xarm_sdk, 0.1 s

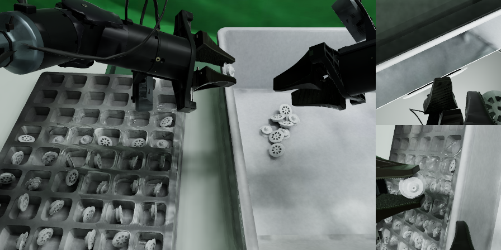R 402 -116 171, 28 73 -62, 19 -68 -71, 48. L 423 -17 186, 27 -85 -46, 90 5 44, 27. Camera 29 33 509, 66 1 -75, 2 -100 1
right.set_servo_cartesian([401.7, -115.5, 170.7, -131.4, -19.2, -4.7])
right.set_gripper_position(408)
left.set_servo_cartesian([423.1, -17.1, 186.3, 136.6, 50.6, 57.0])
left.set_gripper_position(227)

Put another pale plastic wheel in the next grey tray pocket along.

right.set_servo_cartesian([401.4, -119.8, 160.8, -135.3, -12.3, -6.5])
left.set_servo_cartesian([425.4, 15.1, 181.5, 145.2, 49.6, 65.6])
left.set_gripper_position(37)
